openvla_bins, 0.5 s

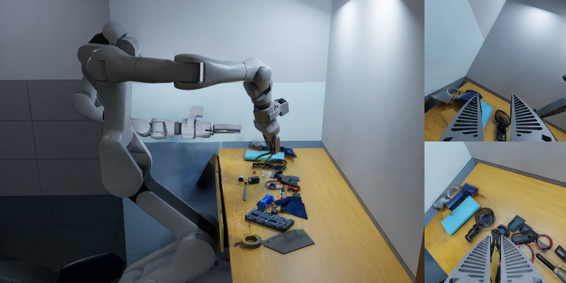R 238 31 1932, 24 68 69, 56 49 -67, 18. L 108 -54 2122, 100 1 1, 1 -17 -99, 66. Camera 817, 0 -94 -34

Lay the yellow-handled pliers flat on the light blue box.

149 103 165 147 168 141 0 148 132 124 181 133 124 140
